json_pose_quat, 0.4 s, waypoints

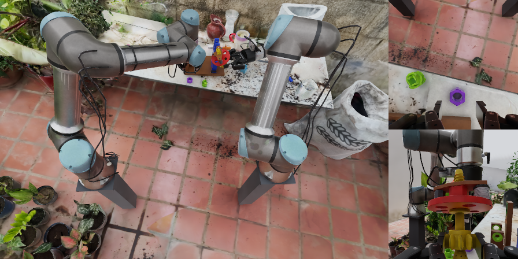R 525 -205 122, -30 95 -6, 95 31 1, 45. L 505 -26 86, 0 1 -100, -1 100 1, 51. Camera -341 3 944, 49 -4 -87, -4 -100 2
{"right": {"position": [0.525, -0.205, 0.122], "rotation": [0.552, -0.427, -0.590, -0.406], "gripper": 0.045}, "left": {"position": [0.505, -0.026, 0.086], "rotation": [0.001, 0.005, -1.000, -0.003], "gripper": 0.051}}

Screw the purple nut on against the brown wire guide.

{"right": {"rotation": [0.552, -0.427, -0.589, -0.406], "gripper": 0.005}, "left": {"position": [0.505, -0.025, 0.025], "rotation": [-0.004, 0.001, -1.000, -0.018], "gripper": 0.052}}
